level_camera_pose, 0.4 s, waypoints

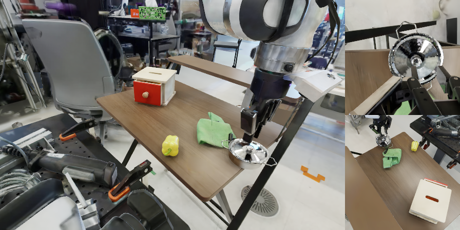R 211 268 370, -3 100 -1, -76 -3 -64, 34. Camera 355, 2 51 86, 100 -4 0
R553567343497600499424497436034

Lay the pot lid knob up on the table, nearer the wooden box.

R555576343500600500424500435034
